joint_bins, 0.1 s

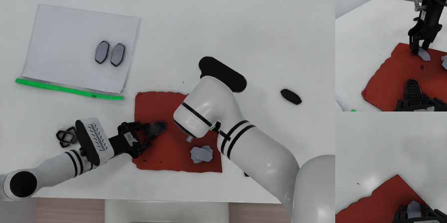R joints 57 94 -150 -66 71 63 85, 331 -168 22, 1 0 -100, -53 -85 -1, 32. L joints -50 -98 1 -81 32 20 77, 297 -19 21, 34 -59 -73, -86 -50 0, 30. Camera 282 -191 843, 9 14 -99, 3 -99 -14

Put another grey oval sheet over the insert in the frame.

128 129 128 130 128 127 127 136 128 128 128 128 128 128 128 78
